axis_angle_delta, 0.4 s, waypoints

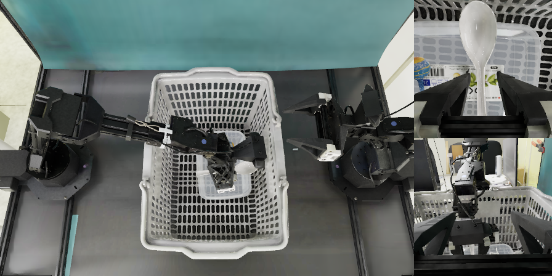R 4 -185 333, 2 99 11, 100 -2 -3, 65. L -34 -51 105, 2 -25 -97, -99 -10 1, 33. Camera -313 3 992, 40 1 -92, 0 -100 -1

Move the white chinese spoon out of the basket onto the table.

right position: 0.0 0.0 0.0
left position: 0.5 -0.1 0.7; rotation: -0.86 -0.02 0.52 1.0; gripper: 1.2
